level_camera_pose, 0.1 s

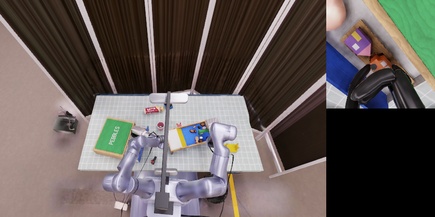R 338 1160 506, -13 97 -18, -5 18 98, 21, tips -27 95 104, -49 113 133, -43 80 79, -55 82 65, -70 76 55. L -211 1300 509, 1 100 1, -61 0 80, 41, tips 27 90 117, 51 120 139, 44 69 83, 55 73 67, 70 70 57. Camera 1348, -1 86 51, 100 1 0
R585790376487597482495518598021t500500500i500500500m500500500r500500500l500500500 L447825377501600501439500580041t500500500i500500500m500500500r500500500l500500500

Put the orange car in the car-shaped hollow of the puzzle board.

R585790376487597482495518598000t500500501i500499500 L447826377500600501440500580000t500500501i500499500
